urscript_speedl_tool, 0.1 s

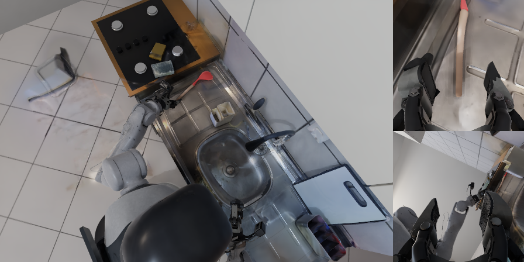R 168 1003 -2, -2 -35 93, 32 88 34, 58. L -119 1136 563, 54 54 64, 79 -6 -62, 62. Camera 1203, 0 95 31, 100 0 0

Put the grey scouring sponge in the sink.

speedl(in_tool([0.000, 0.000, 0.000, 0.00, 0.00, 0.00]), a=5) # right
rq_move(132) # right
speedl(in_tool([0.175, -0.163, -0.024, -0.38, -0.43, 0.50]), a=5) # left
rq_move(35) # left
